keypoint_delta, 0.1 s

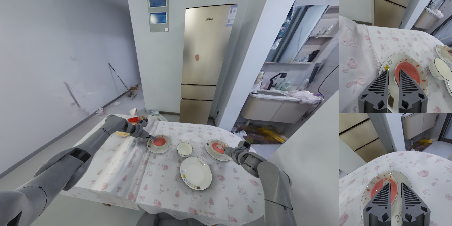R 436 641 459, 21 69 69, 78 30 -54, 35. L -130 651 578, 54 78 32, 79 -33 -52, 35. Base. Camera 696, 0 55 84, 100 0 0

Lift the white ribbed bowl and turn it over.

R500498499496499502503502497 L498498500504498498496501503 B500500500
